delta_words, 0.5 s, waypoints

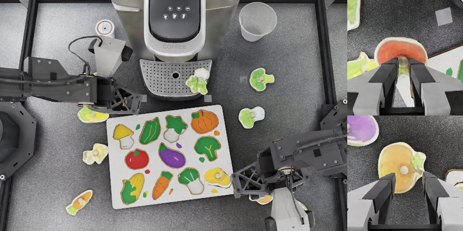R 193 741 13, 6 97 -24, -98 2 -18, 29. L -153 725 228, 4 97 23, 97 2 -25, 10. Camera 792, -1 97 25, 100 1 0

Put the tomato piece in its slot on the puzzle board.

R right 0 tipaway 0 L left 29 up 5 near 67 tipnear 3 cw 54 tipleft 1 close 10
